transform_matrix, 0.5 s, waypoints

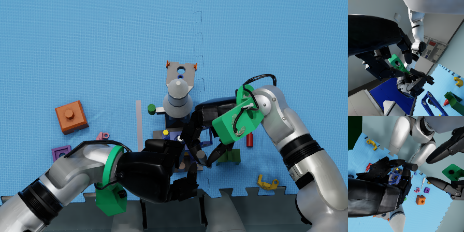R 255 -42 163, -80 23 -55, 37 91 -16, 9, tips -2 76 131, -1 92 130, -43 38 56. L 247 -4 227, 55 -73 -40, 76 64 -12, 28, tips 10 -69 133, 9 -101 134, -37 -38 67. Camera 79 29 1040, 29 -2 -96, -7 -100 0
right matrix: -0.467 0.373 -0.802 0.255 0.331 0.915 0.232 -0.042 0.820 -0.157 -0.550 0.163; gripper: 0.009; thumb: -0.002 0.076 0.131; index: -0.001 0.092 0.130; middle: -0.043 0.038 0.056
left matrix: -0.341 0.759 0.554 0.247 0.236 0.640 -0.731 -0.004 -0.910 -0.118 -0.398 0.227; gripper: 0.028; thumb: 0.010 -0.069 0.133; index: 0.009 -0.101 0.134; middle: -0.037 -0.038 0.067

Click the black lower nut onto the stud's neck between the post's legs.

right matrix: -0.480 0.382 -0.790 0.261 0.314 0.915 0.252 -0.038 0.819 -0.127 -0.559 0.173; gripper: 0.000; index: -0.001 0.093 0.130
left matrix: -0.357 0.731 0.582 0.250 0.201 0.668 -0.716 -0.020 -0.912 -0.139 -0.386 0.217; gripper: 0.034
